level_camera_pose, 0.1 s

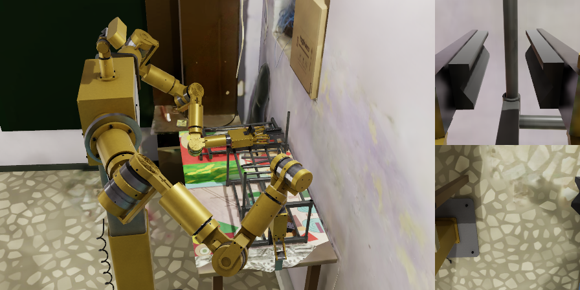R 181 1158 1060, 2 100 2, 11 2 -99, 91. L 273 1150 1775, 98 -2 20, 20 1 -98, 27. Camera 1426, 0 56 83, 100 0 0
R545789515502600502511502401091 L568788694598498520520501402027

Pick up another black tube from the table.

L562781693597503522522501402028
